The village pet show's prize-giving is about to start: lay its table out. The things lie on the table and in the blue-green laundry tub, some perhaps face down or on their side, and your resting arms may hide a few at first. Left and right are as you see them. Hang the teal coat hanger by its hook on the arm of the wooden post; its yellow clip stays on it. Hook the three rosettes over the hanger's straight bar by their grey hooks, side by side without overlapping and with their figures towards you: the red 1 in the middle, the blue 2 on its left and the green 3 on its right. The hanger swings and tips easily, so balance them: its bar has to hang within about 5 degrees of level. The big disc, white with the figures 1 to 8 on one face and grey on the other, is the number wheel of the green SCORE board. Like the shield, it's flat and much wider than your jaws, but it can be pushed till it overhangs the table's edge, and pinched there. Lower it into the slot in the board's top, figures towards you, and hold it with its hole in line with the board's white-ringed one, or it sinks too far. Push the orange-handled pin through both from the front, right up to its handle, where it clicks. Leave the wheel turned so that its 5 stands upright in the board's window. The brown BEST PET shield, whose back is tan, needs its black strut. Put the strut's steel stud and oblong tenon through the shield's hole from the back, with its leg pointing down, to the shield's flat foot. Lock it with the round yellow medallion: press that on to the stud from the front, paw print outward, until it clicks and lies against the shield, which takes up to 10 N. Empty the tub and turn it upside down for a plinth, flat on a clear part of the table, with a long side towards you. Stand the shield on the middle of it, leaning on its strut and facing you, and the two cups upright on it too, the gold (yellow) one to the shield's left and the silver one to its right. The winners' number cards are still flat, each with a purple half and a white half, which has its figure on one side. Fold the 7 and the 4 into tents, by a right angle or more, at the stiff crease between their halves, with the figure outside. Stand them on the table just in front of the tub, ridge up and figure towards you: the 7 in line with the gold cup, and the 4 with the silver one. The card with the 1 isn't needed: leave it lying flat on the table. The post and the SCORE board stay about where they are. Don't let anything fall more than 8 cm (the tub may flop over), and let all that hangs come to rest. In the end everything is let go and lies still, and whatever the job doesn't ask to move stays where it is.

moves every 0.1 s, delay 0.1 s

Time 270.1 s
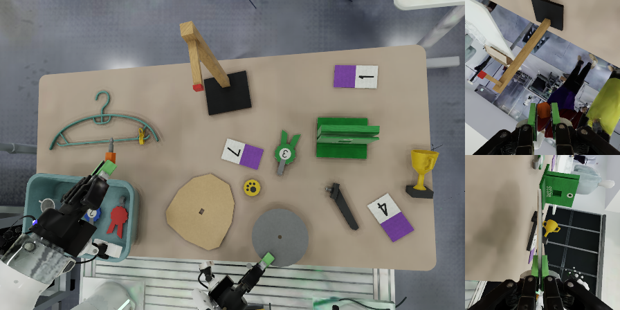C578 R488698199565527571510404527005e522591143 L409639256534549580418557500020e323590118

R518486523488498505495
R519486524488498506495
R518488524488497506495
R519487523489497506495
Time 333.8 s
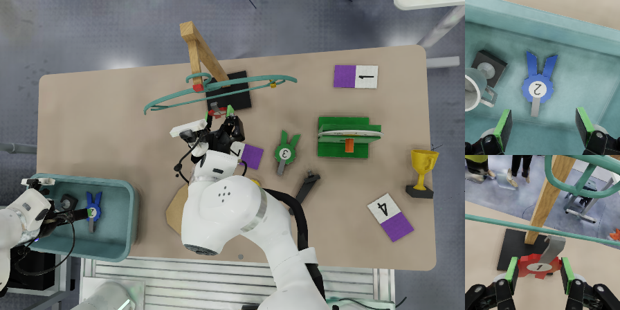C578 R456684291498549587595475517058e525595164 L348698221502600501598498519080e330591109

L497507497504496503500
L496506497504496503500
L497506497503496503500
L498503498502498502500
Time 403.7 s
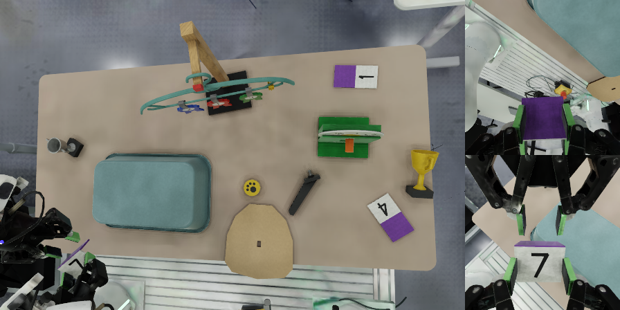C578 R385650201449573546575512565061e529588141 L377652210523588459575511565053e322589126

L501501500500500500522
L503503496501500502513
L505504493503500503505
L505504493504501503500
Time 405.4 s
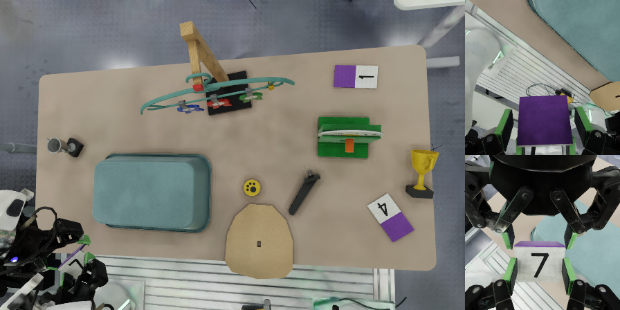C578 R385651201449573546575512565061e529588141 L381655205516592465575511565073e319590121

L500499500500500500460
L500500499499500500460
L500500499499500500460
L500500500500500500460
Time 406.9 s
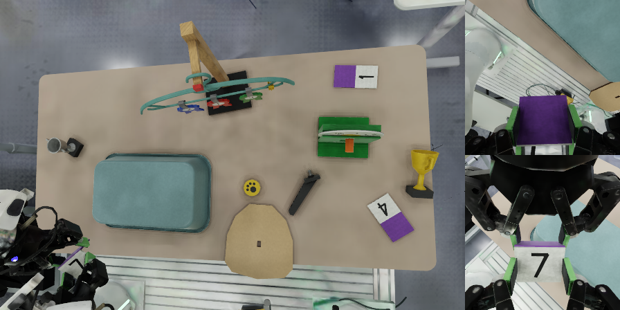C578 R385650201448572546574512566064e529588141 L381655206516592465575511566061e320590121

R501501500500501500513
hold
hold
hold
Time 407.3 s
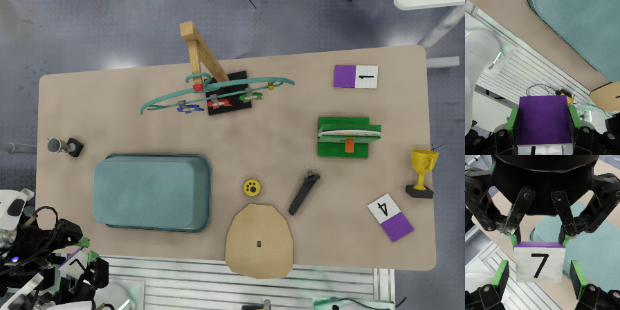C578 R385651202448572546575511566080e530588140 L381655206516592465575511565061e320590121

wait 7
R506491494
R512482488
R517477485 L496514498502506499490
R516481486 L492529497505511498490
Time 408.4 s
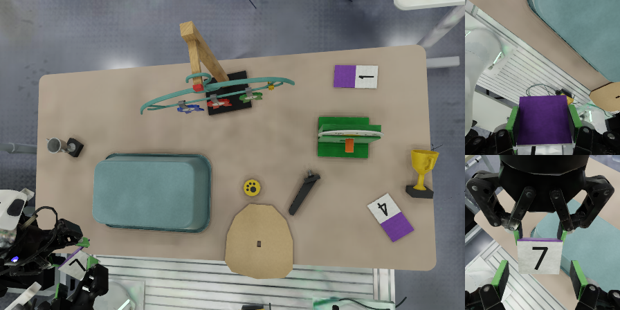C578 R388646199448572547575511565080e532587137 L380656205516592465576511564061e319590121

R509489492 L493530498505509498490
R518501500497500500500 L494525498505508498490
R528509506494501499500 L493521499505510499490
R537511509493502499500 L493528498505510500490
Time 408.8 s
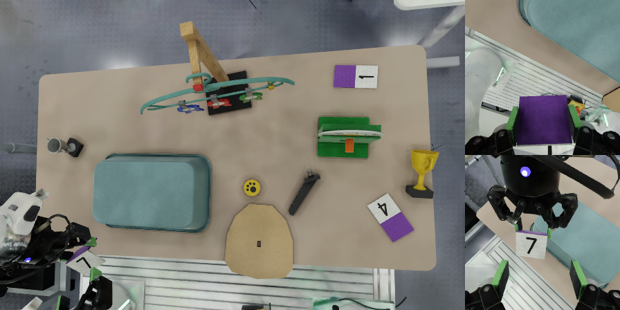C578 R395643197449573545575513564080e538586131 L377666205513594469585506553061e317592118

R522505503496501500500 L496519498504506499490
R521507502496501499500 L496517499504506499490
R526510505495501499500 L494520499505509499490
R536511509494501499500 L493529497505511500490
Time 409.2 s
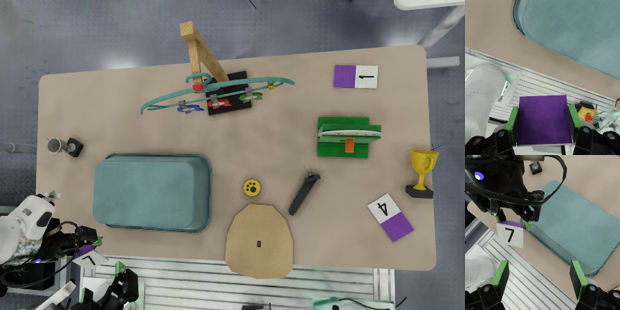C578 R406646199452577541577516561080e544586127 L375675204510596473590502543061e315593116

R524505504496501500500 L496520498503507500490
R522507502495501499500 L496517499503506500490
R525509505494502499500 L494520500504509499490
R535510508494502499500 L493529498505510499490
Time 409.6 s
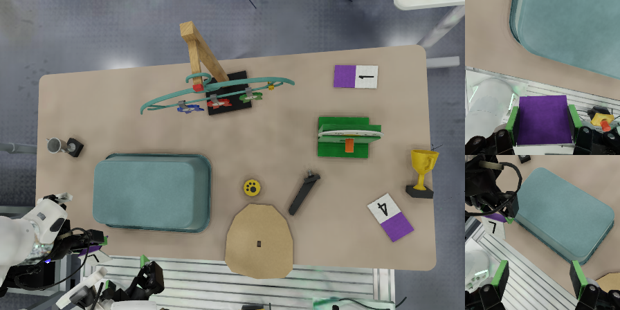C578 R416649201453580538579518558080e550587124 L373682203507597476594501533061e313594115

R523505503497500500500 L496519498504506499490
R521506502496500499500 L496516499503507500490
R526509505494502499500 L494520499504510501490
R536511509493502498500 L493529498504510501490
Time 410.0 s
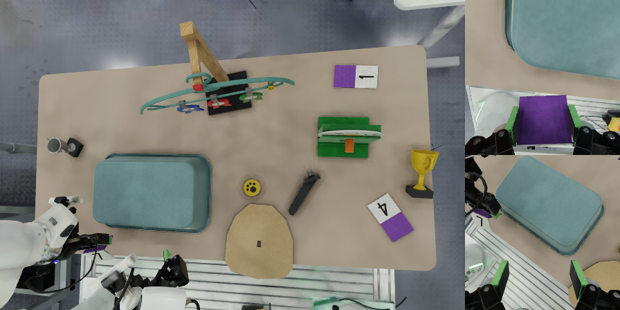C578 R428653205456583533581521554080e556587122 L370692202505598480598499519061e312595114

R523505503496501500500 L496520499503506500490
R520505502496501500500 L495516500503507500490
R525509505495502499500 L494520500504510500490
R536511508494502498500 L493529497504510500490
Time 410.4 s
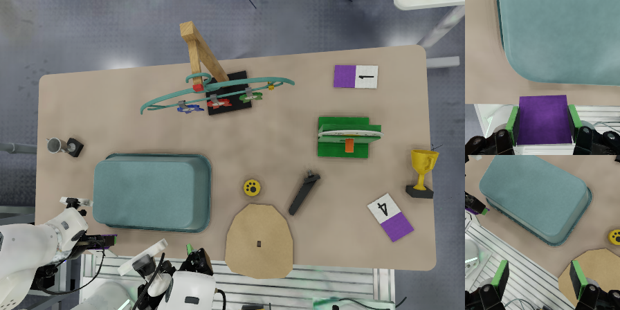C578 R439656207458586529583524550080e561589120 L368701202501599484600500506061e311595114

R523505505497501499500 L496520499503506500490
R521506503497501499500 L498510501
R526509505495502499500 L500507502
R536510508494502499500 L501511501
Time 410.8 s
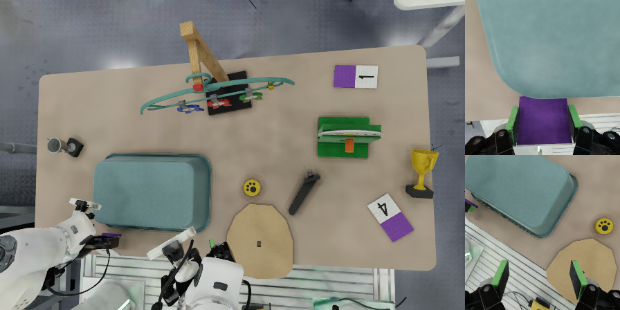C578 R451660210461589525585524546080e565590118 L366708201500599487600500499061e311595114

R522504504496501499500 L501509501
R520506503496501499500 L500507501
R525509506495502498500 L500508501
R536510510494503498500 L500512501
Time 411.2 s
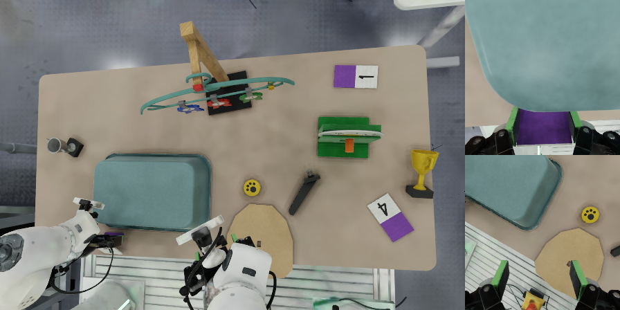C578 R460662212463591521587525542080e568591116 L366711201500599487600500499061e313594116

R522505504497501499500 L501509501
R520505503497501499500 L501503501
R526509505496502499500
R537510509494503498500
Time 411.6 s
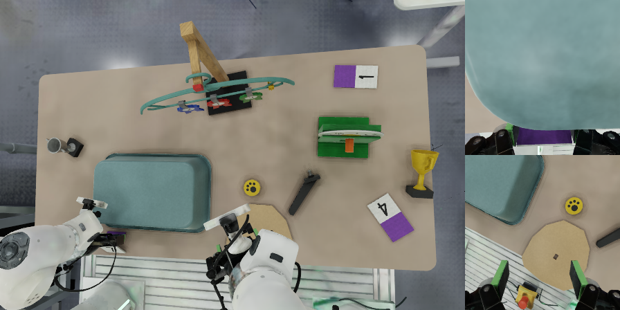C578 R473666215467593516589525537080e570592114 L366714201500599487600500499061e314593118

R523505505497501499500
R520505504497501498500
R526508506496502498500
R537511509494503498500
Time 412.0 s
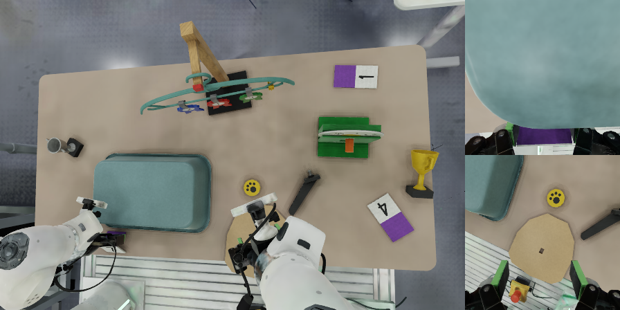C578 R482669217469594513591525533080e571592113 L366714202500599487600500499061e314593118

R523506506496501499500
R520506505497501498500 Le494502502
R525507507496502497500 Le494502502
R536510510495503497500
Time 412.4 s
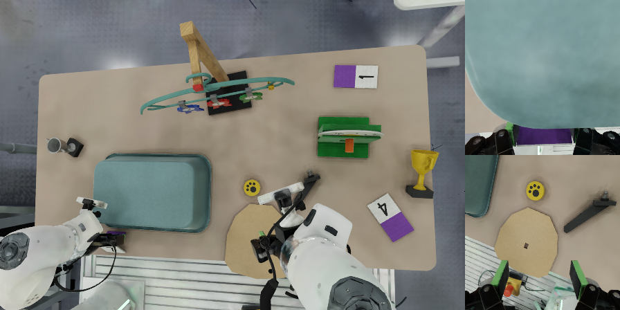C578 R495673220473596508593524528080e571592113 L366714201500599487600500499061e313593118

R522505507497502499500
R520506506497502499500
R526508506496502498500
R537511509494502497500
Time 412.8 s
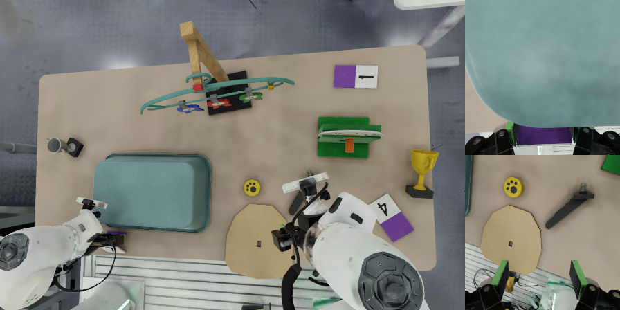C578 R506676223475597504595523522080e569592114 L366714201500599488600500499061e313593118

R522505507496501498500
R520505507497501498500
R526507507496502497500
R537510509495503497500
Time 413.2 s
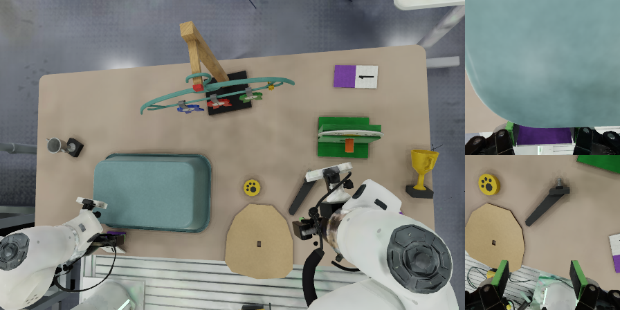C578 R515679226478598499596521519080e568591116 L366714201500599488600500499061e313593118

R522506507497502498500
R520506507497502498500
R526508506496502498500
R537510510495503497500
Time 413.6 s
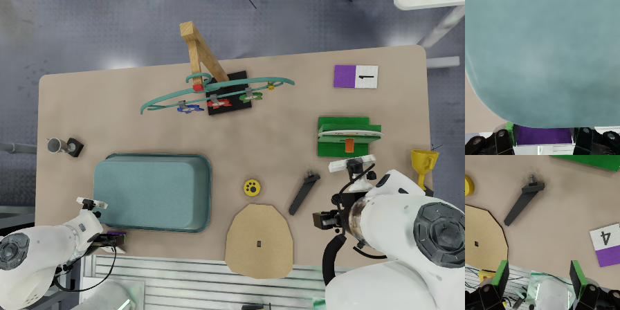C578 R528683229482598494597518513080e565589119 L366714201500599487600500499061e312593118

R523506507497501498500 Le495502502
R520505506497501498500 Le494502502
R526507507496502497500
R537510510495503497500
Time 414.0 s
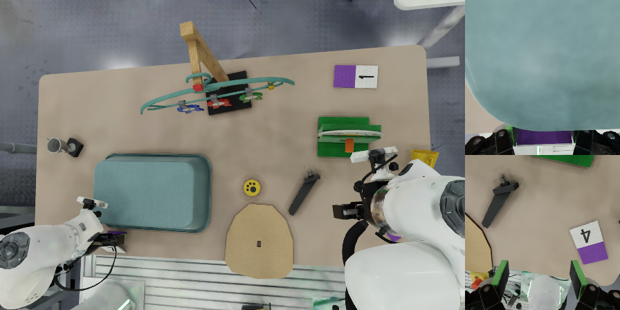C578 R539686231486598490598515509080e563588124 L367714202500599487600500499061e312594119

R522506508497502498500
R521505506497502498500
R527506506496502497500
R537510509495503497500
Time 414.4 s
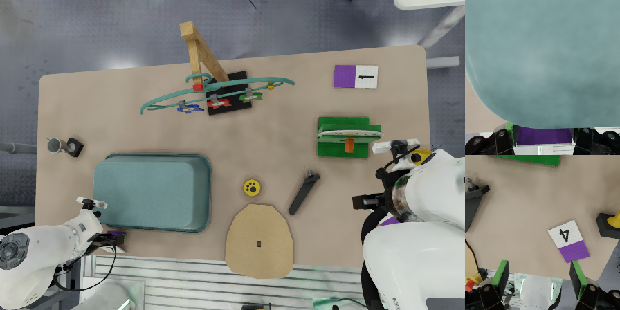C578 R550689234489598486599512504080e561587130 L366714201500599487600500499061e311594119

R523507509497501498500
R521506507497501498500
R526506507496502497500
R535510509496503496500
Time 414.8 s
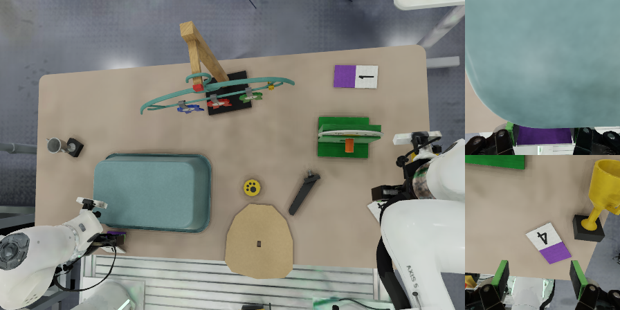C578 R561692237492598481600508500080e558587137 L366714201500599487600500499061e311594119

R523507508497502498500
R516504505498501498500
R516503504498501499500
R518505505498501498500 Le494502502
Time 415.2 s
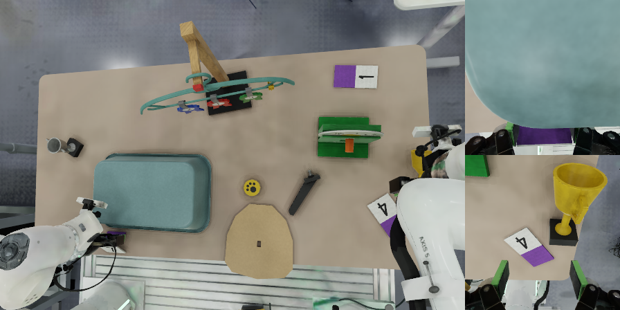C578 R571695239495597477600504497080e556587145 L366714201500599487600500499061e311594119

R514505505498501499500 Le494502502
R509502504499501499500
R508501503
R507502503499500500500
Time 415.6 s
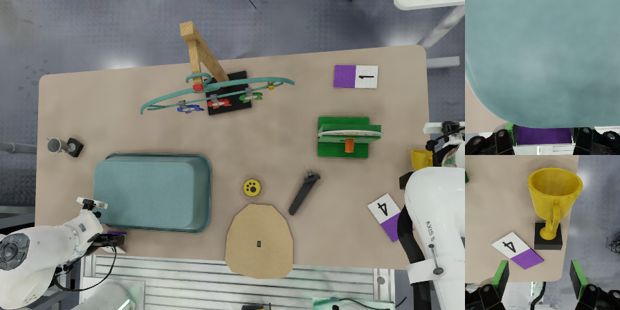C578 R576697241497597476600502495080e555588149 L367714201500599487600500499061e309594119

R507502503498500499500
R507502503
R507501503
R505501502
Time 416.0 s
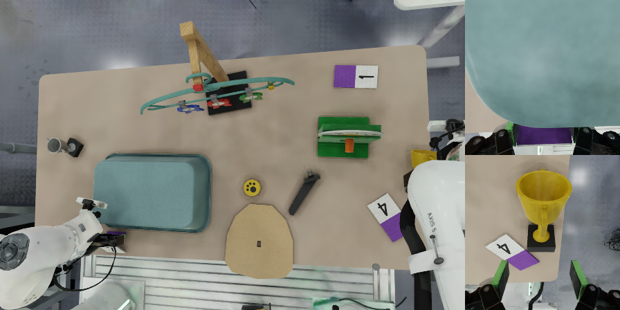C578 R579698241498597474600500494080e554588152 L366714201500599488600500499061e310594119

R502501502
R499501502
R499500502
hold
hold
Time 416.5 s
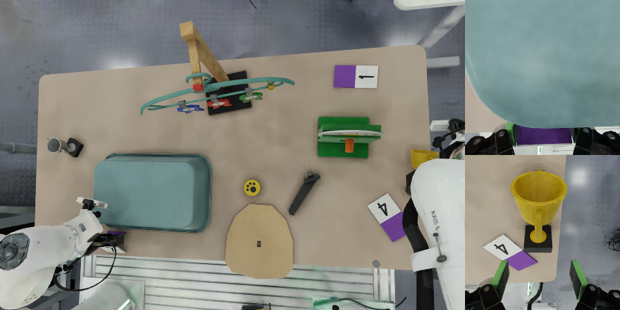C578 R580698242498597474600500494080e554588152 L366714201500599487600500499061e310594119

hold
hold
hold
hold
R500515498500500500488 L500500500500500500519
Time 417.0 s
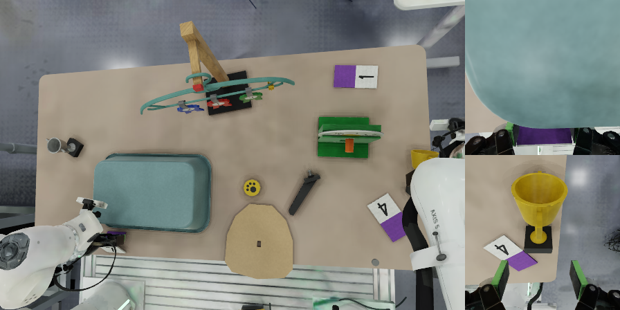C578 R580698242498597474600500494080e554588153 L366714201500599487600500499061e310594119

R499530497500500500488 L500500500500500500519
R499527498500500500490 L500500500500500500519
R499521499 L500500500500500500513
R499516499
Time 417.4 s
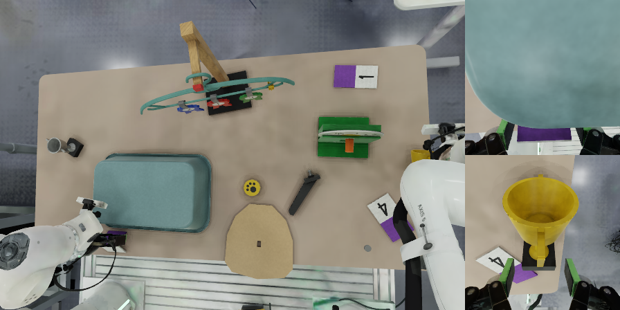C578 R580707241498596473600500494068e552589156 L366714201500599487600500499075e310594119

R500518497 L500488501
R501515498 L500478501
R500505501 L500474501
L499486499
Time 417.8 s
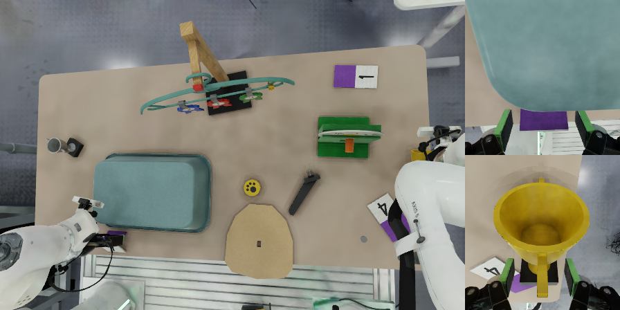C578 R580713240498596473600500494068e552590158 L366710202500599487600500499079e308595118

L500492499
L500490499
L500487500
L500489500
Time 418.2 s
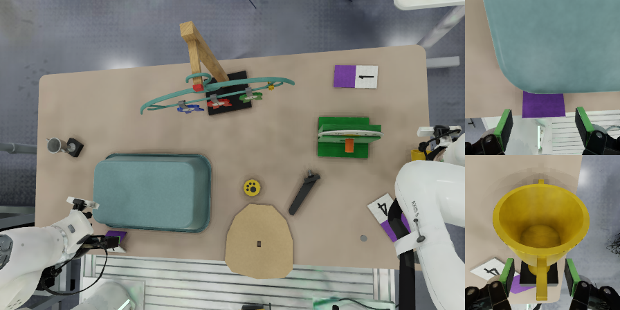C578 R580713240498596474600501494068e552590159 L366704202500599487600500499079e306597115

L500492499
L500493499
L500492499
L500492500
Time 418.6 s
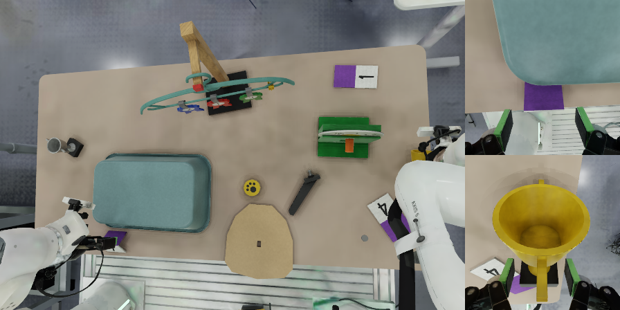C578 R580713240498596474600501494068e552590159 L366701202500599487600500499079e306598114

L500494499
L500497499
hold
hold
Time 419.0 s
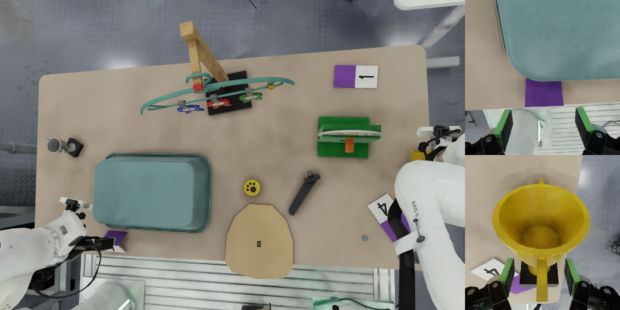C578 R580713240498596474600501494068e552590159 L366699203500599487600500499079e305598113

hold
R500500499500499500460 L497487506502495502491
R500500499500499500460 L493474512503490504491
R500500500500500499460 L490466516504489505492
R501499500500500499460 L488472519504489505500
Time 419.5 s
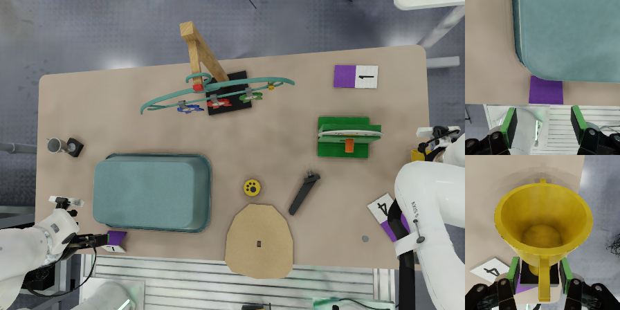C578 R580713240498597474600501495051e552590158 L364692206498599490600503508070e306598112

R500500500500500500460 L487479523504488504500
R500500500500500500460 L485481526504488505500
R500500500500500500460 L484483528504488505500
L484486529504488505500
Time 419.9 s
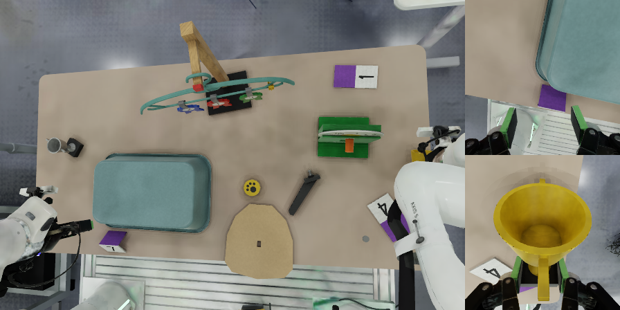C578 R580713240498597474600500495047e552590158 L359683215493600495596508526070e311596112

L483489530504489504500
R500493500 L483491532505489504500
R500486500 L483492532505488504500
R500481499 L482493532505489504500
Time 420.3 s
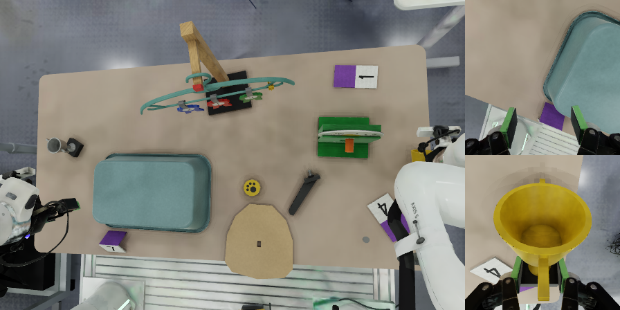C578 R580712240498597474600500495047e552590158 L352678227488599500590511543070e317592117

R500481499 L482495532505489504500e521490515
R500484500 L483497532505488503500e521491516
R500484500 L482498532505489503500
R492477500 L484499532506489503500
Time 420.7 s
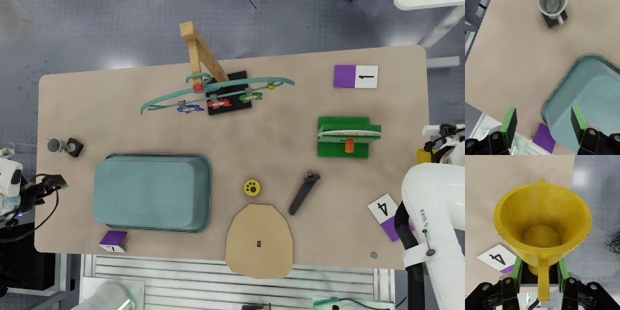C578 R580705240498597474600500495047e553589153 L345676240483598505581511558070e324589123

R483471498 L484500531506489503500
R477467499 L483502531506490503500
R486479498 L488501521504493502500
R485485499 L489503521504493502500
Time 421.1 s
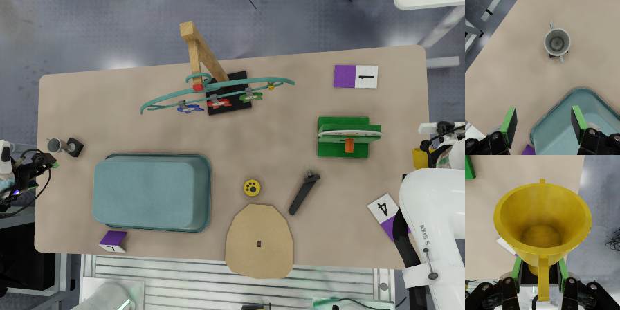C578 R573694240498597474600501495047e555587147 L338676252478597510571509570070e329587130

R478485498499499501490 L487504524505491502500
R468477499 L481507532506490502500
R479482499 L488506522504493502500
R480488499501497503490 L490509519504493501500
